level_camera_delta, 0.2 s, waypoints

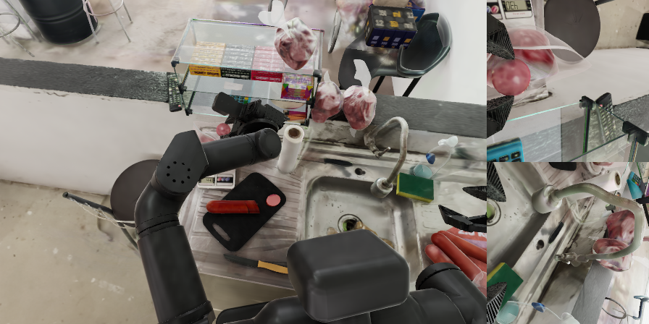R 550 732 320, -41 60 69, 86 -1 51, 95. L -65 779 580, -50 77 40, 30 -28 91, 47. Camera 977, 0 86 50, 100 0 0

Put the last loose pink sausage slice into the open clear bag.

L497517499500499501515
